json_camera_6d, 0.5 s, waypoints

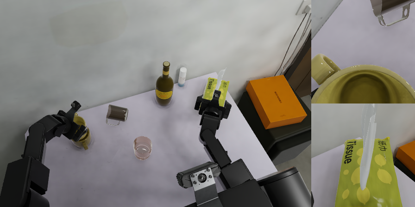R 257 -16 1283, 25 -55 80, 96 25 -14, 100. L -322 91 1194, 29 7 95, 81 51 -28, 84. Camera 1188, 2 -54 -84
{"right": {"position": [0.257, -0.016, 1.283], "rotation": [0.123, -0.799, -0.588, 0.959, 0.248, -0.135], "gripper": 0.100}, "left": {"position": [-0.322, 0.091, 1.194], "rotation": [0.505, -0.858, -0.092, 0.813, 0.508, -0.283], "gripper": 0.084}}

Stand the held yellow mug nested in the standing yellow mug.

{"right": {"position": [0.257, -0.016, 1.283], "rotation": [0.125, -0.799, -0.588, 0.959, 0.249, -0.136], "gripper": 0.100}, "left": {"position": [-0.316, 0.102, 1.208], "rotation": [0.504, -0.860, -0.074, 0.812, 0.501, -0.299], "gripper": 0.044}}
